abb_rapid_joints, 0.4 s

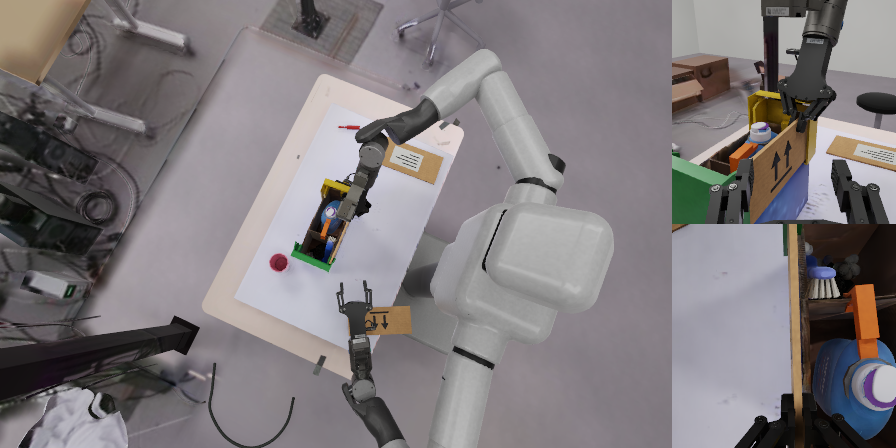R joints 86 46 -92 -107 47 46 45, 364 -31 202, -1 50 -87, 100 2 0, 5. L joints -72 97 128 -122 -58 -51 -23, 276 156 268, 50 -86 8, -87 -50 0, 55. Camera 313 192 1240, 8 -17 -98, -91 -42 0
T_ROB_R: MoveAbsJ [86.3,45.8,-92.2,-107.4,47.0,45.7,44.9], vmax, fine, tool0;
T_ROB_R: g_MoveTo 4.7;
T_ROB_L: MoveAbsJ [-72.2,96.7,128.0,-121.8,-57.8,-51.0,-23.3], vmax, fine, tool0;
T_ROB_L: g_MoveTo 54.9;

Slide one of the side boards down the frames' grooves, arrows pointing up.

T_ROB_R: MoveAbsJ [85.4,45.8,-92.6,-107.3,46.6,45.3,44.2], vmax, fine, tool0;
T_ROB_R: g_MoveTo 0.0;
T_ROB_L: g_MoveTo 55.8;
